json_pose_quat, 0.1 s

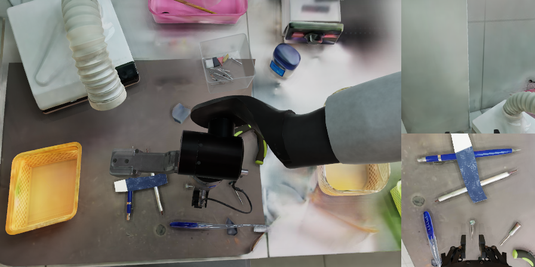R 281 -63 32, 0 1 -100, 99 -16 0, 21. L 464 340 239, 93 -24 -29, -25 -97 0, 71. Camera 156 -12 856, 26 -7 -96, -5 -100 6
{"right": {"position": [0.281, -0.063, 0.032], "rotation": [0.001, -0.760, -0.649, -0.003], "gripper": 0.021}, "left": {"position": [0.464, 0.340, 0.239], "rotation": [0.075, 0.797, -0.101, 0.591], "gripper": 0.071}}

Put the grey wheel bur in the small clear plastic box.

{"right": {"position": [0.281, -0.064, 0.028], "rotation": [0.001, -0.761, -0.649, -0.004]}}
